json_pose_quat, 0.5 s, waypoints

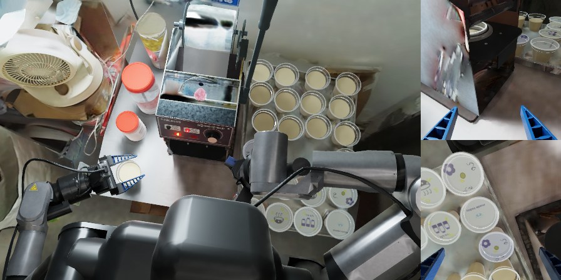R 236 -116 282, 0 0 -100, 34 94 0, 100. L 230 234 179, 52 -82 -26, -84 -54 1, 64. Camera 132 -17 1128, 23 3 -97, 15 -99 0
{"right": {"position": [0.236, -0.116, 0.282], "rotation": [0.000, 0.171, 0.985, 0.000], "gripper": 0.100}, "left": {"position": [0.230, 0.234, 0.179], "rotation": [0.294, 0.697, -0.382, 0.530], "gripper": 0.064}}

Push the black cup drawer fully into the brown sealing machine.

{"right": {"position": [0.236, -0.115, 0.282], "rotation": [0.000, 0.171, 0.985, 0.001], "gripper": 0.101}, "left": {"position": [0.174, 0.334, 0.230], "rotation": [0.236, 0.760, -0.376, 0.476], "gripper": 0.097}}
